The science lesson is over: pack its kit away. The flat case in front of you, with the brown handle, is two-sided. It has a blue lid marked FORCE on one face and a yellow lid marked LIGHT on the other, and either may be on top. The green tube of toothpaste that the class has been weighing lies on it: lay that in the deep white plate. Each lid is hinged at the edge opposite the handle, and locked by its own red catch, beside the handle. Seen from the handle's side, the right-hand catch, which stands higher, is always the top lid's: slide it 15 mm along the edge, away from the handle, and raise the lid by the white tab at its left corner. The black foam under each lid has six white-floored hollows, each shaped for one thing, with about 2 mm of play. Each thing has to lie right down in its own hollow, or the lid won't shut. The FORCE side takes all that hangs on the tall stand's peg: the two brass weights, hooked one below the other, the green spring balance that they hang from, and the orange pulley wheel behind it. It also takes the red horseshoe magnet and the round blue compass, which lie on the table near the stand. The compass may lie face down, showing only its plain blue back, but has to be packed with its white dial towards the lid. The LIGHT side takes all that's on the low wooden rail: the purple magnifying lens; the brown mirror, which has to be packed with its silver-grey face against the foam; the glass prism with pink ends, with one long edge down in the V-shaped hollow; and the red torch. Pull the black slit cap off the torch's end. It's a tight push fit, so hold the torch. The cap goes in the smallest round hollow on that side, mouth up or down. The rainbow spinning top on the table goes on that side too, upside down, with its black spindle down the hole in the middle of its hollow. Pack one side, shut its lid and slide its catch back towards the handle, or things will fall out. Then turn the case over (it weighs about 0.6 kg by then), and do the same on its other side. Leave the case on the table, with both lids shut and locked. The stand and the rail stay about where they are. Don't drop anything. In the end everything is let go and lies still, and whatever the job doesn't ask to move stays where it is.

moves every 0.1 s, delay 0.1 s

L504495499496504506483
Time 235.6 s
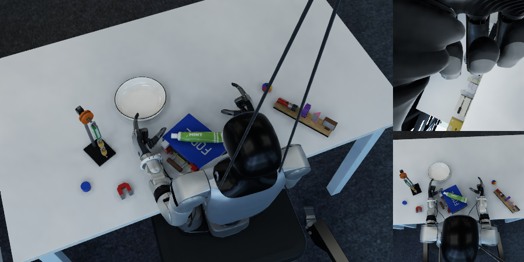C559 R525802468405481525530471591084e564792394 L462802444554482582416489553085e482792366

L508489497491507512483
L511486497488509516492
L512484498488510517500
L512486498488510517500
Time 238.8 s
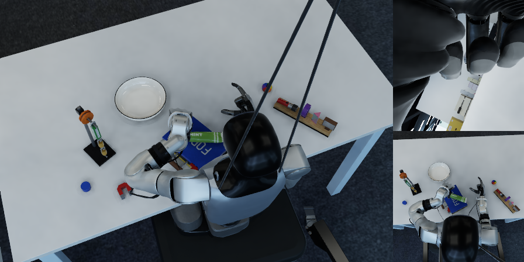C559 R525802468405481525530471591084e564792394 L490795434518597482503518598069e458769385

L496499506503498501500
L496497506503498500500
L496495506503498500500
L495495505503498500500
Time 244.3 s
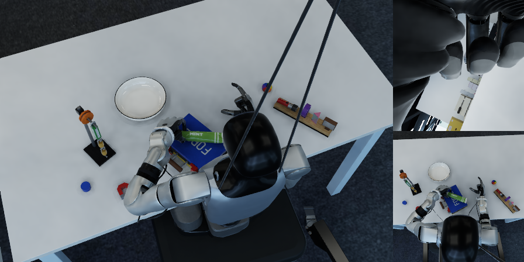C559 R525802468405481525530471591084e564792394 L488802433558582494502505600028e457776369

L499478500
L500474502
L500483501
L500490502
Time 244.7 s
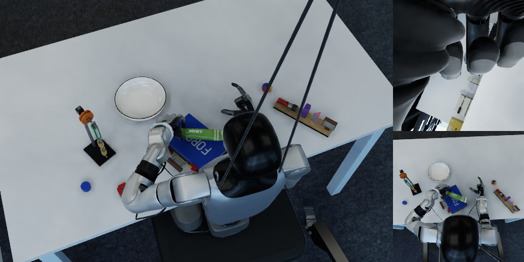C559 R525802468405481525530471591084e564792394 L488796433558581493502507600028e456775370

L500496502
L500497502
L500497502
L500497501
L500497501
L500498501
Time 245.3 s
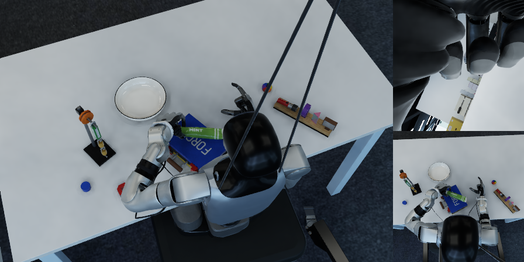C559 R525802468405481525530471591084e564792394 L488795433558581494502506600028e456774370

hold
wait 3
L488500508501492503490
L476500516502485505490
L465501522503479507490
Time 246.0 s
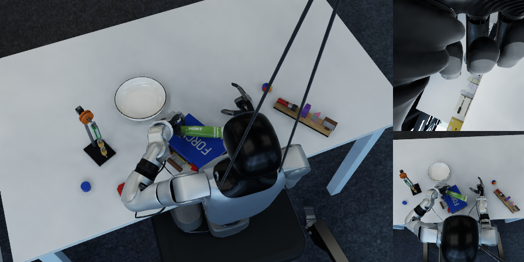C559 R525802468405481525530471591084e564792394 L486794435557582497498505600028e456774371

L464503522502478507490
L464503523501478507490
L463503523501478507490
L462504522501478507490
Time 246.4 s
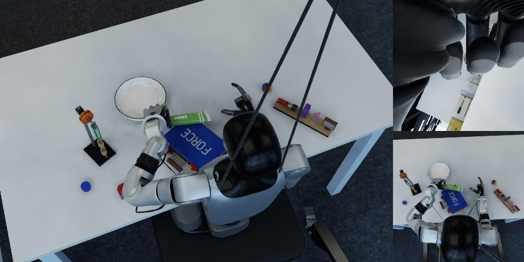C559 R525802468405481525530471591084e564792394 L475793443550586514473500596027e457774375

L462505521501478507490
L462504522501478507490
L462503522501478508490
L462503521501477508490
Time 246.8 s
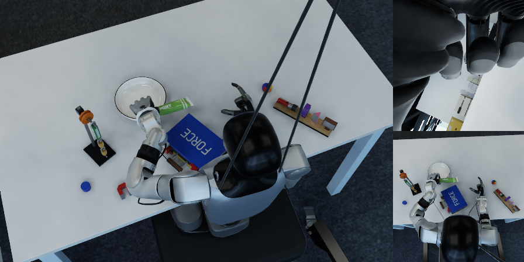C559 R525802468405481525530471591084e564792394 L463794451539588527450496586027e459773382

L462504520500477508490
L462504520500478508490
L463503519500480508490
L473503512500486507490
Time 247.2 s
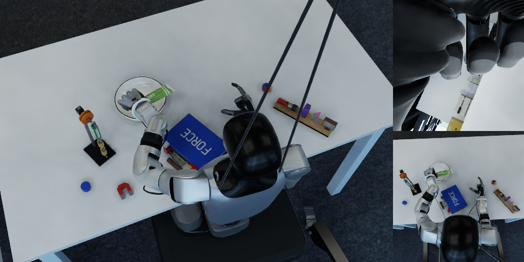C559 R525802468405481525530471591084e564792394 L451794460524590537430490571027e464771391

L478507509500489506490
L483508509500491505490
L486508509500493504490
L490509505500496503490
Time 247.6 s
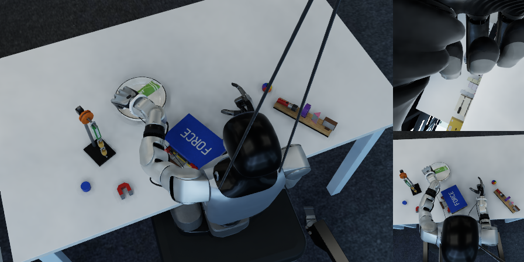C559 R525802468405481525530471591084e564792394 L444797464514591540421486560027e468769396

L495510503
L499508504
L500506504
L500504504
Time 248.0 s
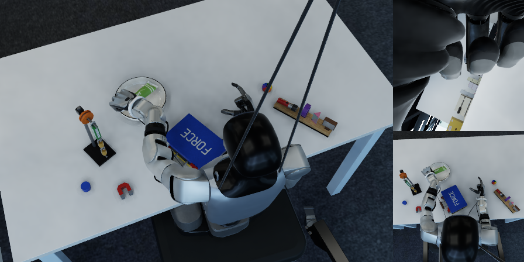C559 R525802468405481525530471591084e564792394 L442801464512591540419486557027e470769398

L501504504
L501504505
L501501504
L501498504
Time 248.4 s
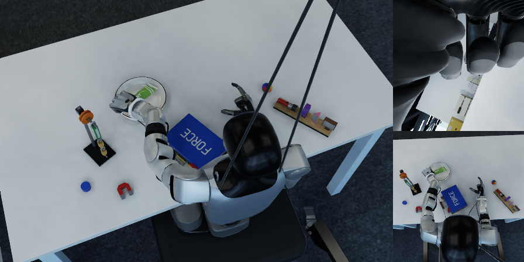C559 R525802468405481525530471591084e564792394 L441804464512591540419486557027e471769399

L501496503
L501496503
L501496503
L501496503
L501497503
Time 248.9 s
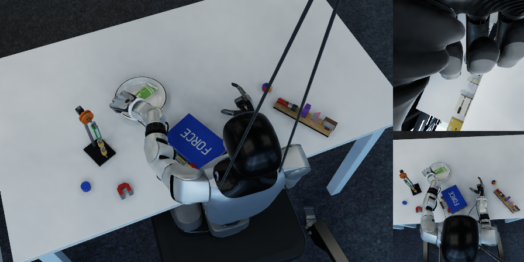C559 R525802468405481525530471591084e564792394 L442804465512591540419486557027e472769399

L501498502
hold
hold
hold
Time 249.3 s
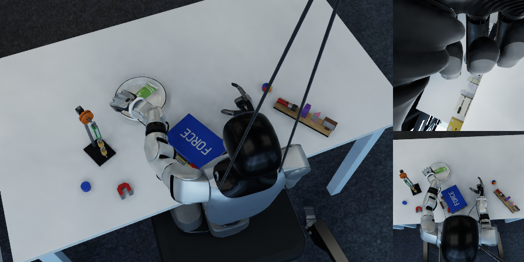C559 R525802468405481525530471591084e564792394 L442804465511591540420485558027e472769400

L501502500
L500505500
L500507500
L500509499
L500508500
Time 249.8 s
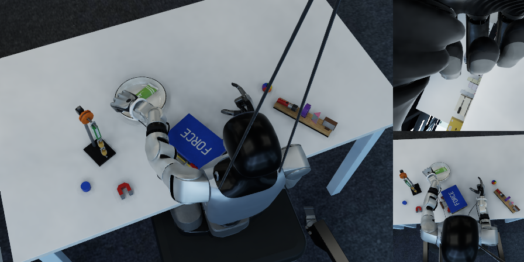C559 R525802468405481525530471591084e564792394 L442805465510591540420484558027e473769400

L501508500
L501510500
L500500500500500500490
L500500500
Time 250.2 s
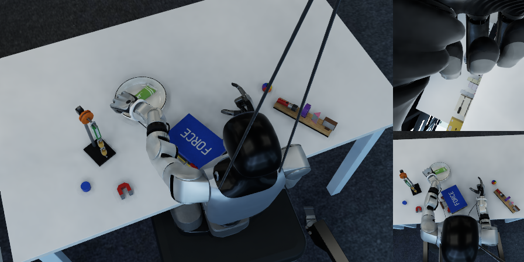C559 R525802468405481525530471591084e564792394 L441806465509591541420483558027e473768401

hold
L500502499
hold
L500501500500500500524
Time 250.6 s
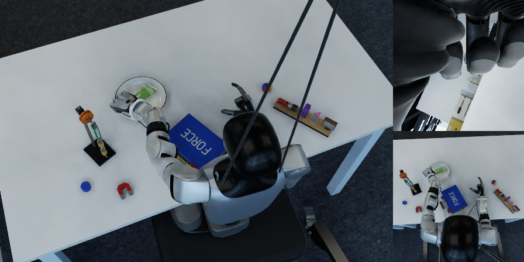C559 R525802468405481525530471591084e564792394 L441806466510591541420483557027e473768401

L500500500500500500524
L500500500500500500517
hold
hold
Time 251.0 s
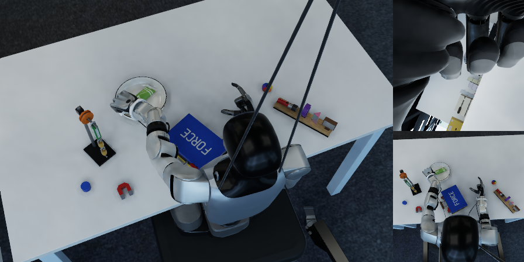C559 R525802468405481525530471591084e564792394 L441806466509591541420482558043e473768401

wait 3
L501488498
L501476496
L503467497501501503500
L505466498502502505500
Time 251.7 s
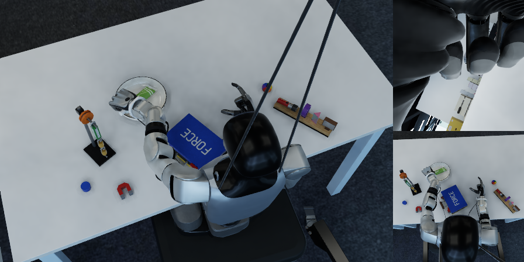C559 R525802468405481525530471591084e564792394 L441801465509591541420482558043e471769399

L508467500504503511500
L509467500505505515500
L511468502506506519500
L512467503506506521500
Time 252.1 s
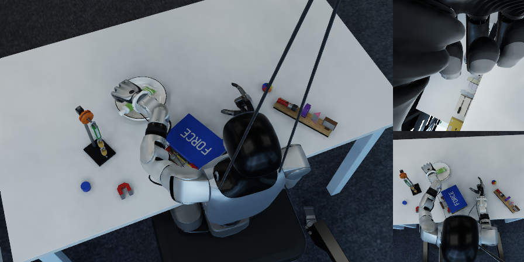C559 R525802468405481525530471591084e564792394 L444789465500589545427469561043e468768397

L515468505506507521533
L514467505506507521533
L517466506506507521517
L519467506506507521500
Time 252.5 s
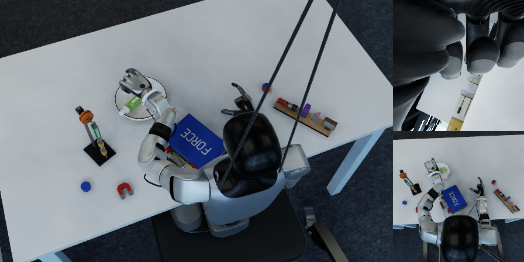C559 R525802468405481525530471591084e564792394 L450778467483584551443449565074e467768397

L521469506505508521500
L522470505505508521500
L524472504504509521500
L525473502504509520500
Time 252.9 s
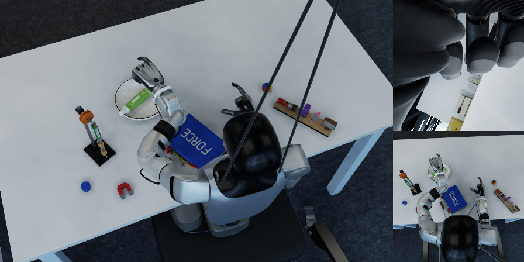C559 R525802468405481525530471591084e564792394 L458768470469575559466433566075e466765398

L527475501503509520500
L529477501503510520500
L531480500502510520500
L531482499501511520500
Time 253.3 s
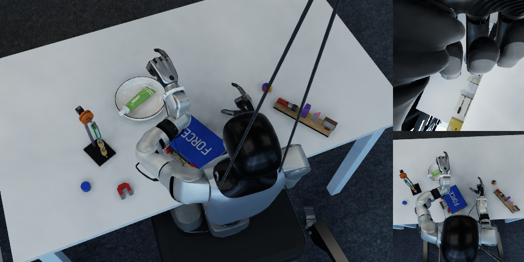C559 R525802468405481525530471591084e564792394 L468759470460564566492426567075e466762399

L532484498501511519500
L532487497500512519500
L533490496499512518500
L532492494499512518500
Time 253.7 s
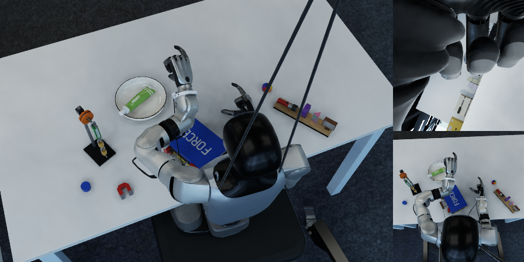C559 R525802468405481525530471591084e564792394 L481755469456553572520427566075e465758400

L532495493498513517500
L531497492498513517500
L531500492497514516500
L530502491496514515500
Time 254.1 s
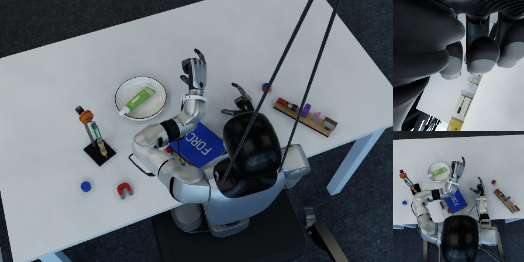C559 R525802468405481525530471591084e564792394 L493754467459546578547437562075e464755400

L528505490496515515500
L527507489495515514500
L524510488494516514500e496486499
L523511487493516513500e496486499
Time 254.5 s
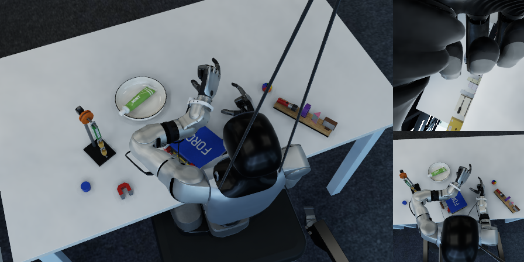C559 R525802468405481525530471591084e564792394 L502756463464544582566450555075e463753400

L520515486493515512500
L519519485491516511500
L516518485492516511500
L513518485491516511500
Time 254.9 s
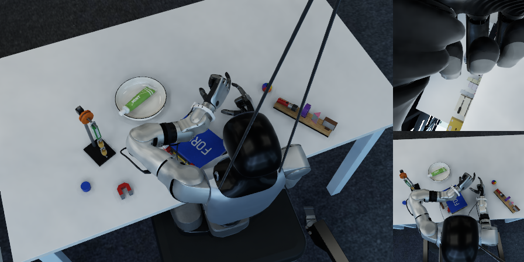C559 R525802468405481525530471591084e564792394 L510763457475547585585469542075e461748399

L511520484490516510500
L509521484490516510500
L506522483489516510500
L504522483489517509500
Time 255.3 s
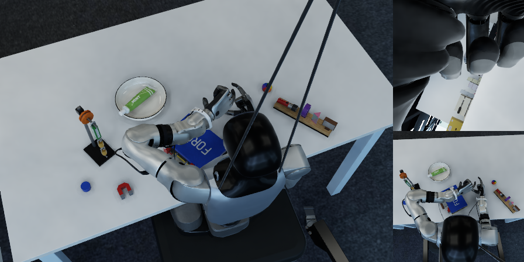C559 R525802468405481525530471591084e564792394 L514770450486554583596486525075e458745396

L500522482488516509500
L499523482487516508500
L496523481487516508500
L493523481486516508500
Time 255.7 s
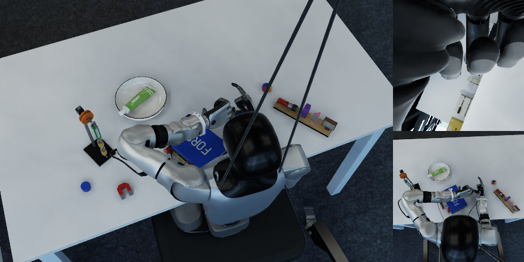C559 R525802468405481525530471591084e564792394 L514778443495564577600500505075e456742394

L489522482486515508500
L487521482486515507500
L484521481485514507500
L482520481485514507500
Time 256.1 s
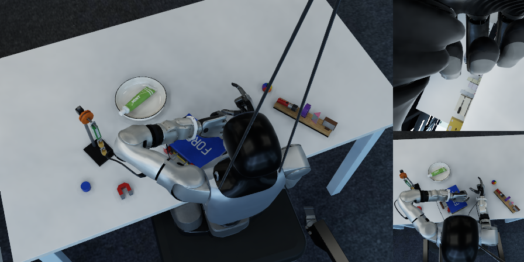C559 R525802468405481525530471591084e564792394 L511787435503576565598510484075e455739391

L480518482485513507500
L478517482485513507500
L476515482484513507500
L474513481484513507500
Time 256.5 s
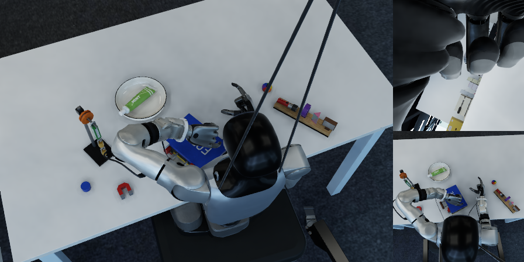C559 R525802468405481525530471591084e564792394 L504793427506587549592514464075e454736390

L472511482483512508500e499500499
L471510482483511507500
L469507485483510507500
L470504487484510507500
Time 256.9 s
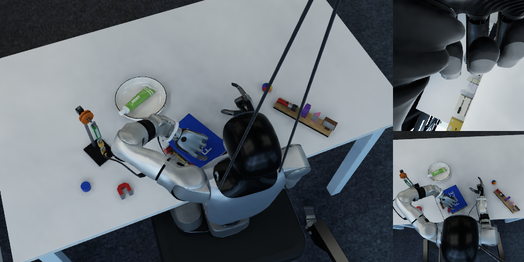C559 R525802468405481525530471591084e564792394 L495798420503596529583513446075e455736390

L478502492489506505500
L481502495491504504500
L483502496491503503500
L482502498492503504500
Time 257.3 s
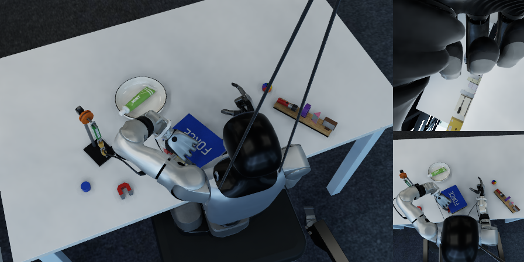C559 R525802468405481525530471591084e564792394 L487799415499599514577509437075e456735391

L487501500494502503500
L491503502497501501500
L495506503
L497508504500499500500e505500507
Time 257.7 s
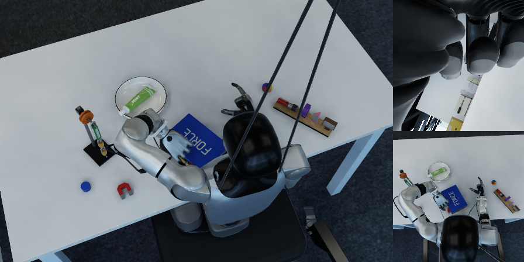C559 R525802468405481525530471591084e564792394 L483800414496600506574507433075e457735393

L498508504e506500508
L498507504499498500500
L497508503
L499506504
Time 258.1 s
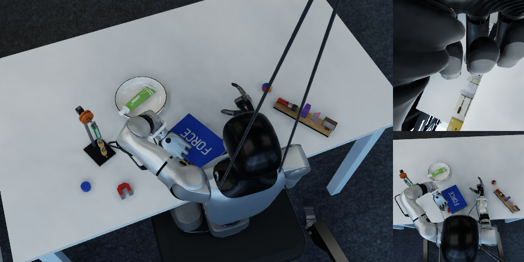C559 R525802468405481525530471591084e564792394 L481803414494600505572508432075e458736395

L500503504
L500501504
L500500504
L500500504
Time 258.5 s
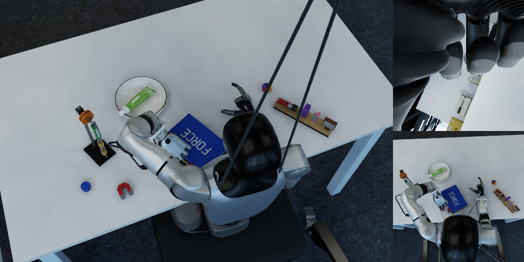C559 R525802468405481525530471591084e564792394 L481804414494600505573508432075e458737395

L500500504
L501500503
L502499503
L502499502
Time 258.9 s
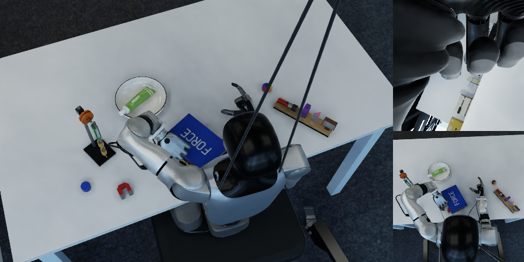C559 R525802468405481525530471591084e564792394 L481804414494600505574508433075e458737395

hold
hold
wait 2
L500507500
L500512501
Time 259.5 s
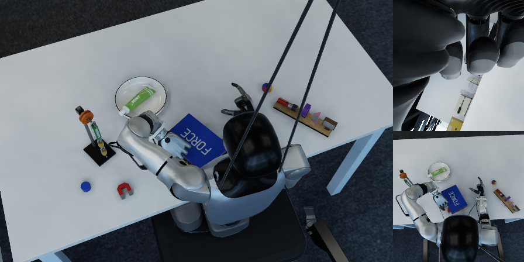C559 R525802468405481525530471591084e564792394 L481804414495600505574507433075e458737396

L500513502
L498510503
L498509503
L498509502e505503506
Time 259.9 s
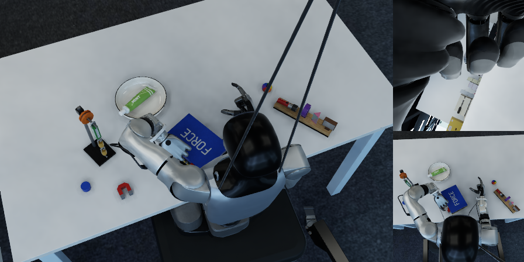C559 R525802468405481525530471591084e564792394 L482808414496600504574506433075e459740397

L498509502501501501500e506503507
L497508501
L496505499500500501483
L496502496500500501483
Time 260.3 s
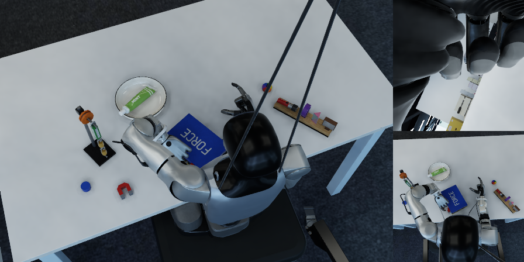C559 R525802468405481525530471591084e564792394 L482811415496600505573507432073e460742398

L497501496500500501460
L497501497499500501460
L497501498499500501460
L497501498499500501460
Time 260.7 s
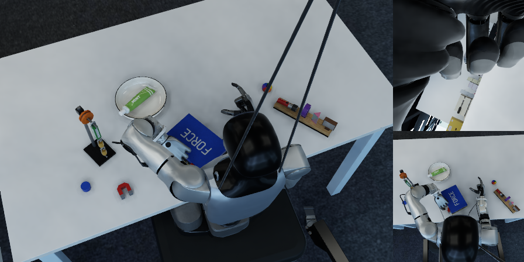C559 R525802468405481525530471591084e564792394 L481811415496600506574507433059e460742398

L498501498499500501460
L498501498
L498501498
L498500498
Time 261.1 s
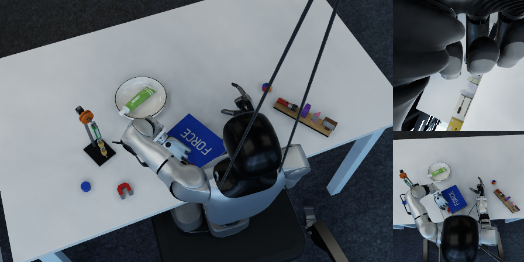C559 R525802468405481525530471591084e564792394 L481811415496600506574507433059e460742398

hold
hold
hold
hold
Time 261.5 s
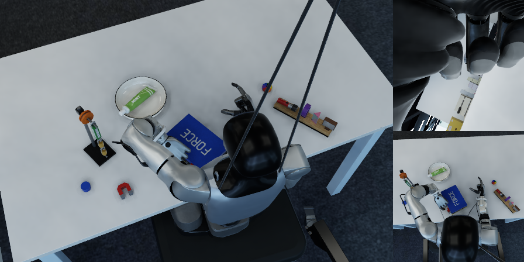C559 R525802468405481525530471591084e565792394 L481811415496600505574507433059e460742398

R501498497502495494460 L501500498500495500490
R501497493505490488460 L502500497500491500490
R502496491507486484460 L503500496500486500490
R500496490507485484460 L506500497501484499490
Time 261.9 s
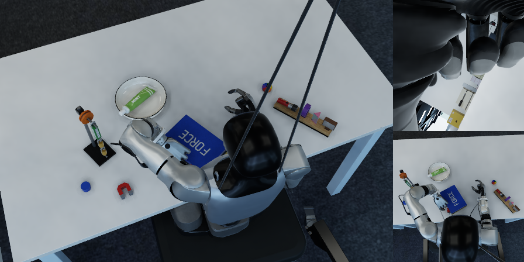C559 R526802467402489518521467592038e567792395 L481811413494600504578507437059e459741397

R500495490507484484471 L508500498501482499490
R501494490507485484500 L510500498502481499490
R501494490507485483500 L511500499502480499490
R501493491507485484500 L511500500502480499490
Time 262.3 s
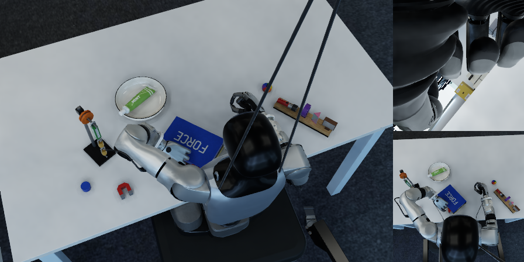C559 R527801463400508499496458591000e574790397 L482811410493600501589507455059e456740393

R502493491507485484500 L512500502502480499490
R502493492508485484500 L512500504502479499490
R502493491508485484500 L512500505502479499490
R503493492508485484500 L512500506503479499490
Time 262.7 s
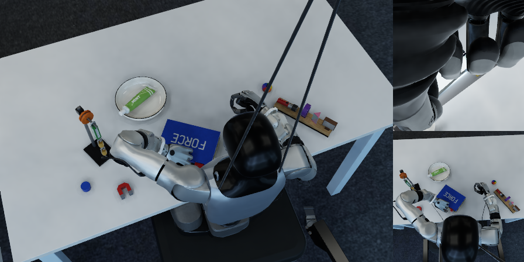C559 R527800460405527484473455585000e578787399 L484812409493600499596506474059e454740389

R503493492507486484500 L511500506502479500490
R503493493507486484500 L511500507502479500490
R503493493507486484500 L511500509502478500490e494508489
R504493493508486484500 L510500511503478500490e495509489
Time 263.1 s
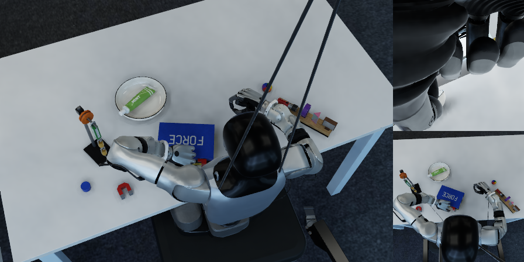C559 R527798456419549468446457572000e583783403 L488812409494600498600506500059e451740385

R504493493508486484500 L510499512503478500490
R505493493507486484500 L510498513502479500490
R505493493507486484500 L509499514502478501490
R505493493507486485500 L509498515502478500490
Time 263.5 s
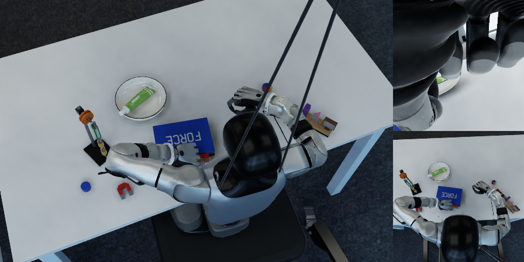C559 R528797453438567459425465556000e585778407 L491812411494600497597507524059e450743383

R504492494508487485500 L508499515502478501490
R504493495508487485500 L506499516502479501490
R504494497505492490500 L504499513502485501490
R504494498504493490500 L502498512502487501490
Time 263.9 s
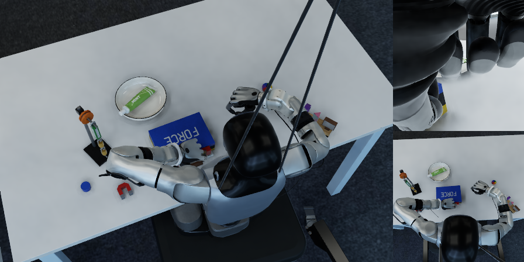C559 R529796449459580456411476539000e586774411 L494812414495600495590507544059e450745383

R504493498505492490500 L501499511502487501490
R503491499505492491500 L501499510502488500490
R503492497505492491500 L501499510502488500490
R503492497505491490500 L501499510501488500490
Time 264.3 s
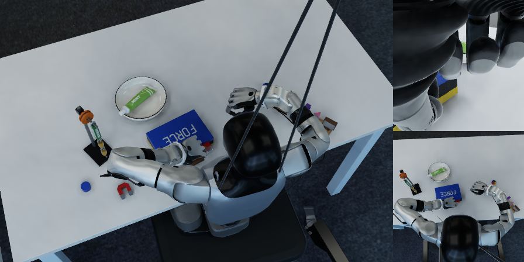C559 R530795448475586456405487528000e585771414 L495812416495600496584507554059e450747383

R503492498505492491500 L501500509501490500490
R503494500503496496500 L501499507501493500490
R502495502 L500499505501496500490
R501494504 L500499504501497500490
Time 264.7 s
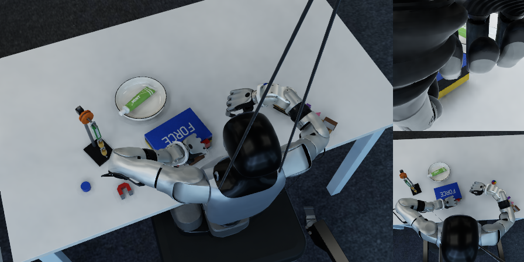C559 R530794446488590458402496518000e585769416 L495812418495600496579507560059e451749384

R502494505 L500499503
R501494505 L500499503
R501494504 L500499503
R501496503 L500500503
